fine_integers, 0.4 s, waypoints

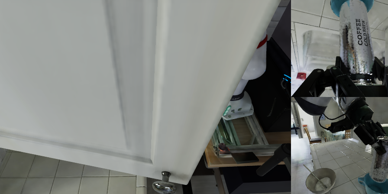R 591 -333 206, 18 -67 -72, 96 27 -1, 52. Camera 422 614 819, -3 -66 -75, -100 4 0
59083,-33348,20589,14942,19691,-6054,5221

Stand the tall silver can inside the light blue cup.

59069,-33627,15272,14958,19651,-6073,5178
